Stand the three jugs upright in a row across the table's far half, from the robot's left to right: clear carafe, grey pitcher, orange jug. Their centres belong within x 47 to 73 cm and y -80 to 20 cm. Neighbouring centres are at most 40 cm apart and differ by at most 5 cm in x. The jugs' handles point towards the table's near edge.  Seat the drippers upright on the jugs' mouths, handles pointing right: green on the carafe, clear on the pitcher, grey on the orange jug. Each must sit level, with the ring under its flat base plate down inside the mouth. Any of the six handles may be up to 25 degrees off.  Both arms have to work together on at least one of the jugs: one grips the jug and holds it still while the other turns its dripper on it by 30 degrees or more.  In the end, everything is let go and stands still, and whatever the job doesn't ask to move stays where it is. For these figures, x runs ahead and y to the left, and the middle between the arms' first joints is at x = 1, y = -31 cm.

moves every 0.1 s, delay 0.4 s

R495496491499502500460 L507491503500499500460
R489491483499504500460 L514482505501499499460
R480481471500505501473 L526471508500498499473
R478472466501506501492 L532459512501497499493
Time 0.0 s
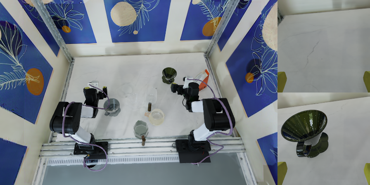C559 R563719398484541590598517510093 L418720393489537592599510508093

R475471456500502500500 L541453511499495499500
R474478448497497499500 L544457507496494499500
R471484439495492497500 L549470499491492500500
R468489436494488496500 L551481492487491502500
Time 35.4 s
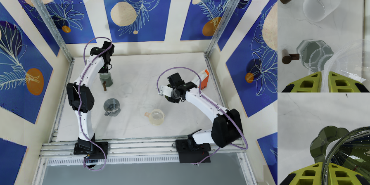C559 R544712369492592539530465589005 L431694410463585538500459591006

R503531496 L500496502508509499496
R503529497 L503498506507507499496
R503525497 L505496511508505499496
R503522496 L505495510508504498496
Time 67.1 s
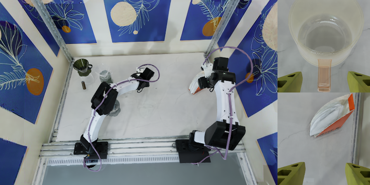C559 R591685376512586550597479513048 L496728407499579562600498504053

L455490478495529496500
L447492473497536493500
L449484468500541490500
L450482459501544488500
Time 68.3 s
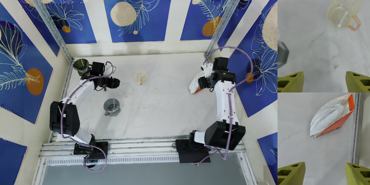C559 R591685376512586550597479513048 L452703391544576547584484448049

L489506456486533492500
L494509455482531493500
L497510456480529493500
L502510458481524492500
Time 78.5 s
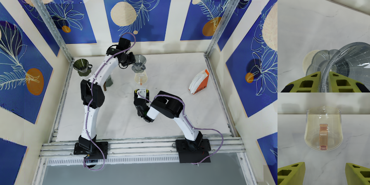C559 R497729392500515599600500500048 L483694426532579552590458508007

L500497499
L500497499
R500503513 L508497496500506499494
R501505526500498500500 L515496493500513499494
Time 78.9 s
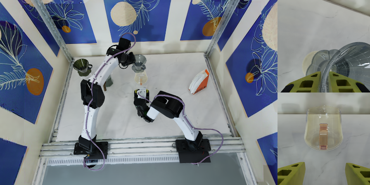C559 R497729392500515599600500500048 L483694426532579553590458507007

R499507536 L519504495500515499494
R500507540499497499500 L520512497501517499494
R495505534499495499500 L516511497502514499494
R492505526498494499500 L511506497503510498494
R491507517497494498500 L508505497503507498494
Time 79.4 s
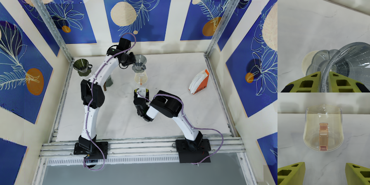C559 R496730394500515599600499500048 L484694426533579552590458506007

R493508512496495498500 L507501498503506498494
R494508507496495498500 L507496499504506497494
R495507505497495498500 L507494500505505497494
R494505502498496499500 L506497499504505497494
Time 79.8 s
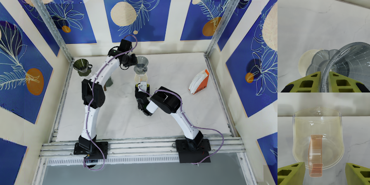C559 R498731406502514599600500498048 L487697426538578550591458497007

R494503500498497499500 L505497498504505497494
R493500499499498500500 L506492498504505497494
R494498498500498501500 L506488499504505497494
R495498499500498501460 L505484498504505497494
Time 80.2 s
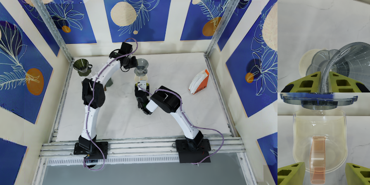C559 R498732408501515599600499499048 L487704426538579549591458496007

R495498499500498501460 L504485497504505497494
R495498499500498501472 L504485496503504498494
R495498499500498501485 L503485496503504498494
R495498499500498501485 L502484495502504498494
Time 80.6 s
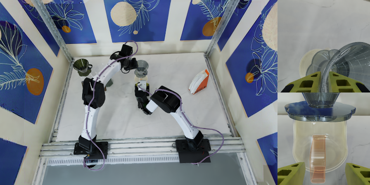C559 R498732408501515599600499499038 L487707426539578549591458496007

R495498500500499501485 L502484495502504498494
R495498500 L499485495502499499494
R496498500 L495486496502493500494
R496498500 L493487493502486500494
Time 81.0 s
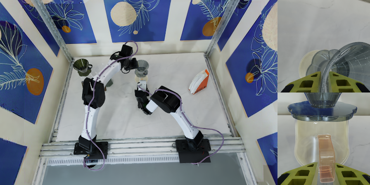C559 R497732408501515599600499499016 L488707427540577550590457495007

R495498500 L492487490502481499494
R495498500 L491487488502475499494
R496498500 L490488488502471499494
R496498500 L490488490501468499494
R496498500 L489488490500466499494
R496498500 L489494491499465500494
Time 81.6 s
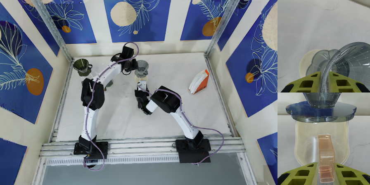C559 R497732408501515599600499499016 L487707425533577554590457506007

R496499500 L488501490498464502494
R497498500 L488500492498466502494
R498499501 L488503493498468502494
R498499501 L487508492497473503494
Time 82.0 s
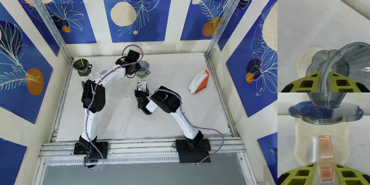C559 R497732408501515599600499499016 L488707422520577561586456527007

R498499501 L485509492496478504494
R498498501 L485507494497485505494
R498498501 L485506495497490505494
R499498501500499500535 L486506496497494505540
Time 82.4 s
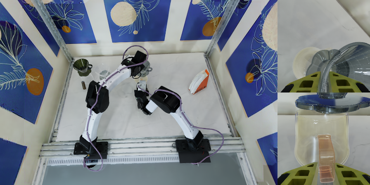C559 R497732408500515599600499500016 L490705419502576565571454553007

R499499501500499500535 L488505498498495505540
R502500497499499499526 L491487492499497504529
R504500493498499498500 L494469485500498504500
R503493481499499499500 L496458479499499504500
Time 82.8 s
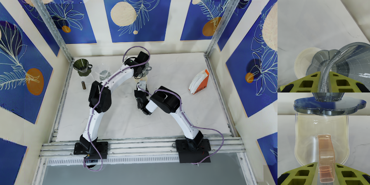C559 R497732408500515599600499500016 L489705418494576564564453562007

R503486470500500501500 L497451474499499504500
R504477461 L479461471496499505500
R505468460502502504500 L460473469493499507500
R508466465502504504500 L441479466493499506500
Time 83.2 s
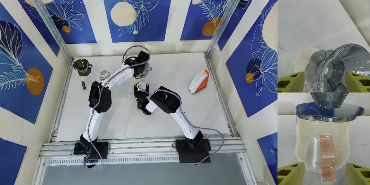C559 R496733407500516599600499501049 L489702418493576565562452563048

R511469470502505503500 L431478465494500504500
R512478479501506502500 L421480464495501503500
R514485485500506501500 L421479465497502502500
R514492492500505500500 L423484463497504502500
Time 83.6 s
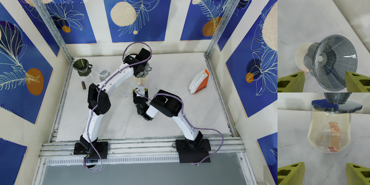C559 R494730394495517598600497506049 L489692411494576565563453562048

R515494495500505500500 L426489462497505502500
R514495497500504500500 L427495462497506503500
R513494498500504500500 L428497461496506503500
R512494498500503500500 L428499458495507503500
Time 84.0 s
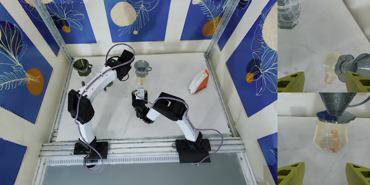C559 R493724388495515599600500505049 L464688400490579561561457566048

R512494498500503500500 L429501456493507503500
R511494497500503500500 L432501458493508503500
R512494498500503500500 L436502460493508504500
R511494498500503500500 L444502465492509504500
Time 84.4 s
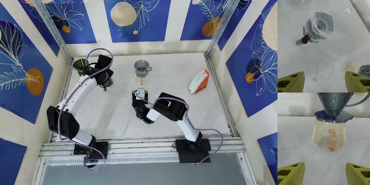C559 R493724388497515599600499504049 L439686388488580559561459568048

R511494498500503500500 L452502468492509503500
R511494498500503500500 L466504475492510502500
R511494498500503500500 L476505478493509501500
R511494498500503500500 L491504483494509501500
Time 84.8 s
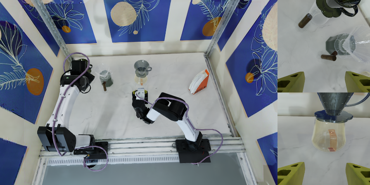C559 R493724388497515599600499504049 L416684380485580558559460570048

R510494498 L500503486495508500500
R507495499 L506503487496507499500
R504498500 L505502488496505499500
R503501500 L504502487496504498500
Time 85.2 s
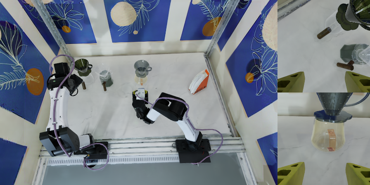C559 R494724387497515599600499503049 L399684374482581555561465571048

R503501500 L504502487496503498500
R503501500 L504502487496503498500
R502501500 L503502488496502499500
R502501500 L503502488496502499500
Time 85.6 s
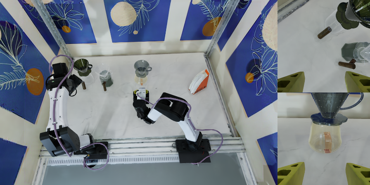C559 R496722387499514599600499502049 L399684374484582555564466569048

R502501500 L503502488496502499500
R502501500 L503502488496502499500
R502501500 L503502488496503498500
R502501500 L503501489497502499500
L502500491498502499500
L502499491
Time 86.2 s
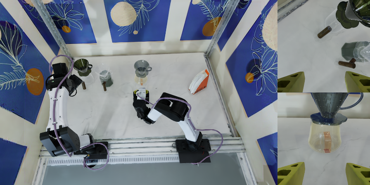C559 R496722387499515599600499501049 L399685374484582555564466569048

L502499491
L502499491
L502500492
L502500492
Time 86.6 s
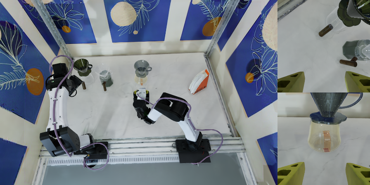C559 R496722387499515599600499501049 L399685373485583554565467569048

L502500493
L501500494
L501500494
L501500494
L501500494
L501500495
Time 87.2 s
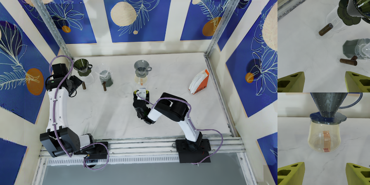C559 R496722387499515599600499501049 L399685372485583554565467568048

L501500495
L500501496
L500501496
L500500496
L501500497
L501500497
L501500497
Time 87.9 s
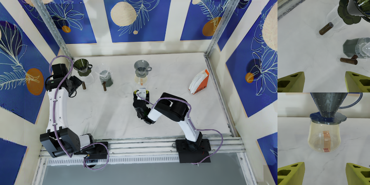C559 R496722387499515599600499501049 L399685371486583553565467568048

L501500497
L501500497
L500500498
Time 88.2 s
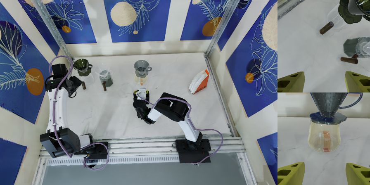C559 R496722387499515599600499501049 L400685371486583553565468568048

done
